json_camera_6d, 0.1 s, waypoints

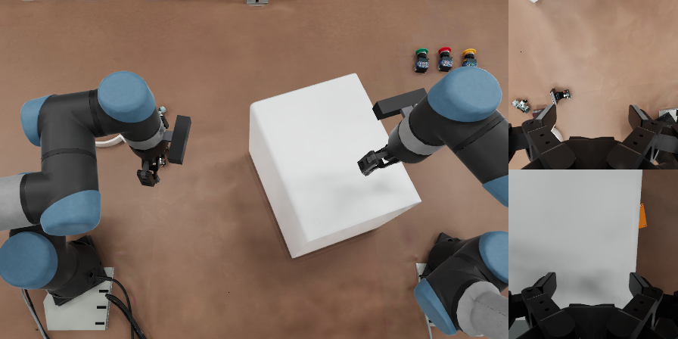R 273 -11 737, -2 31 95, 95 -29 12, 85. L -217 -20 809, -7 33 94, -14 93 -33, 85. Camera 1029, 0 -36 -93
{"right": {"position": [0.273, -0.011, 0.737], "rotation": [-0.311, -0.905, 0.290, 0.950, -0.289, 0.116], "gripper": 0.085}, "left": {"position": [-0.217, -0.020, 0.809], "rotation": [0.988, 0.151, 0.023, -0.135, 0.933, -0.334], "gripper": 0.085}}

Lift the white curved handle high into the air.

{"right": {"position": [0.273, -0.011, 0.737], "rotation": [-0.311, -0.905, 0.290, 0.950, -0.289, 0.116], "gripper": 0.085}, "left": {"position": [-0.382, -0.106, 1.031], "rotation": [0.900, 0.056, 0.432, 0.102, 0.937, -0.334], "gripper": 0.085}}
